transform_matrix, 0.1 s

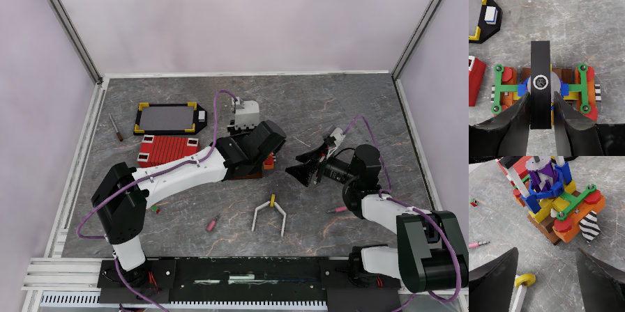R 279 -139 141, 53 84 -12, 77 -53 -34, 59. L 338 8 185, 88 9 -46, 10 -100 -1, 21. Camera -172 6 956, 50 3 -86, 1 -100 -3
right matrix: 0.351 0.774 0.527 0.279 -0.086 -0.534 0.841 -0.139 0.933 -0.340 -0.121 0.141; gripper: 0.059
left matrix: 0.462 0.095 0.882 0.338 0.039 -0.995 0.087 0.008 0.886 -0.006 -0.464 0.185; gripper: 0.021

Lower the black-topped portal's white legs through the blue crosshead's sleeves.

right gripper: 0.060
left matrix: 0.466 0.085 0.881 0.335 0.032 -0.996 0.079 0.002 0.884 -0.008 -0.467 0.175; gripper: 0.009
